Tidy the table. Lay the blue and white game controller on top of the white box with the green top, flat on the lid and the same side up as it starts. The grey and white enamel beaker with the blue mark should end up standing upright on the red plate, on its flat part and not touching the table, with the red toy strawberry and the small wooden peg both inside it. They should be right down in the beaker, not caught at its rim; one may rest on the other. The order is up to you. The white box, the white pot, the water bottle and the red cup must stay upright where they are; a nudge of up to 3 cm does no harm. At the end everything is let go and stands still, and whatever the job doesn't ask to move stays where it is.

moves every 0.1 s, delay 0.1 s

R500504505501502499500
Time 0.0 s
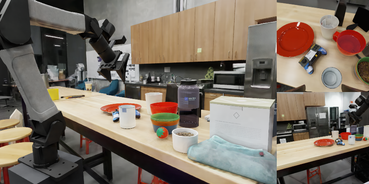C507 R476510442538568563585500448074

R501507509502505499500
R501517516503509498500
R499530519502513499500
R499543520501517500500
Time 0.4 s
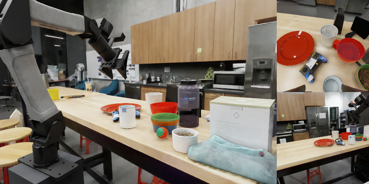C507 R478507448544559567584500445074

R501551520500520500500
R503555520499522500500
R504555518498522500500
R506554517499523499500
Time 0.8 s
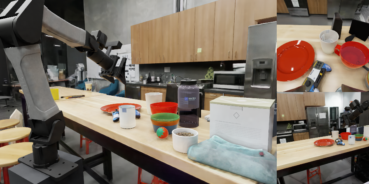C507 R477514459556551565575503434074

R506552516500523498500
R506554514500523498500
R506555512500522498500
R505546502498517499500
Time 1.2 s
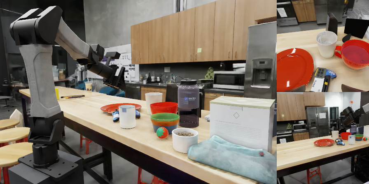C507 R478524470569544557561506421074

R504544499498515499500
R505540501499514498500
R503542504498513498500
R501539499496510499500
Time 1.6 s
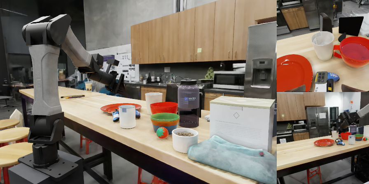C507 R480531474578540548549509413074

R501531499497508499500
R501524500499508499500
R501526501498507499500
R500525502498506499500
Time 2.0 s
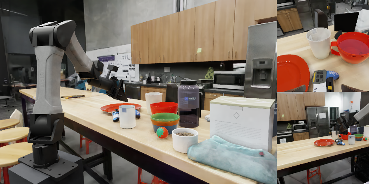C507 R481537475582538542542508410074

R500521504499505499500
R500518504500505499500
R500518505500505499500
R500518504499504499500
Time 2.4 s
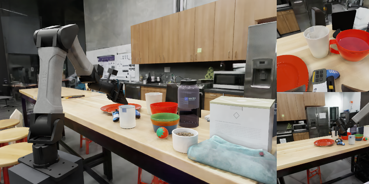C507 R481540476585537539538509408074

R499516502498503500500
R499514501
R498512500
R498514499
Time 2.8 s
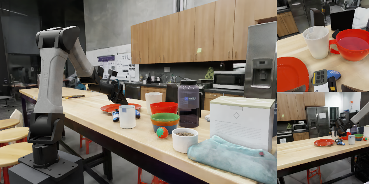C507 R482541477586535537536510407074

R498516499497501500500
R497516499496500500500
R497513499497500501500
R498507499
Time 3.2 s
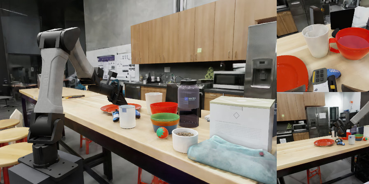C507 R482543477586536536536509407074

R500503499
R500503499
R500503498
R500503498
R500502498
R500502498
R500502499
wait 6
R502508500498500500500
R505514501497499500500
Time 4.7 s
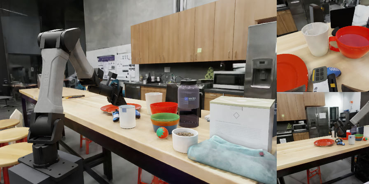C507 R481544477586537536535508407074

R504520501495499500500
R502519502495499500500
R502516501496499500500
R502511502497499500500
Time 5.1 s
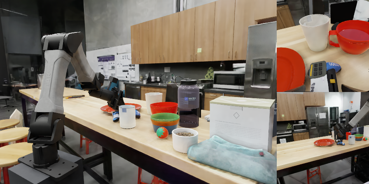C507 R481551477585539534536503407074

R502507503
R502506503498499500500
R502505504
R502505504499499500500
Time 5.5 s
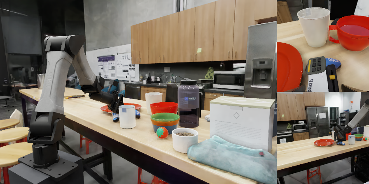C507 R481555476585541533536500407074

R502504505499499500500
R502501505
R503497506
R503495506
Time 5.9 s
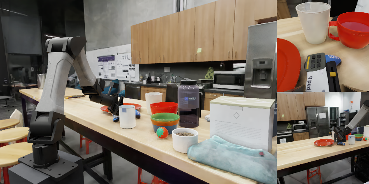C507 R481558476585542532536498407074

R503495506
R503495506
R503495506
R503495506
R502495505
R502497503
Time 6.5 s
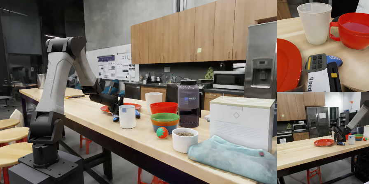C507 R481558477585542533536498407074

R501498501
hold
hold
hold
R500499500500500500479
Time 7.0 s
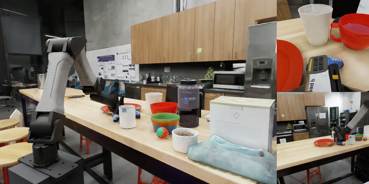C507 R482557478585542533537499407074

R500499500500500500479
R500500499500500500487
R500501499500500500488
R500501499500500500488
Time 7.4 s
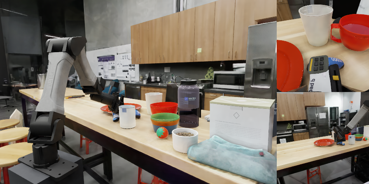C507 R482557478585541533537499407066

R500501499500500500488
R501496498501500500490
R501490498502500500490
R505476494506500499490
R508461491510500499490
R509449487509503498490
R509440488508506498490
R507437489506507498490
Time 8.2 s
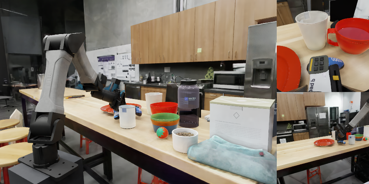C507 R484551475584541534536502407065

R509434492508509497490
R511428494510511496490
R512425494511512495490
R514417491511514495490
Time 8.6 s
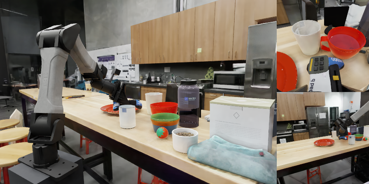C507 R485540471586544527531498405065

R515412487511515495490
R513426491512513495490
R514432490514512494490
R513439485510512495490
